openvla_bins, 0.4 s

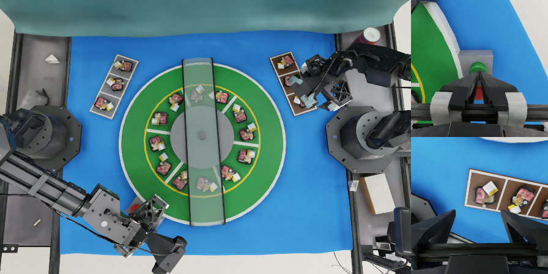R 320 -124 765, 1 24 97, -51 -84 22, 67. L -153 231 706, 1 25 97, -60 77 -19, 0. Camera 795, 0 -23 -97

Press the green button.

128 128 128 128 128 128 253 130 130 129 128 128 128 0
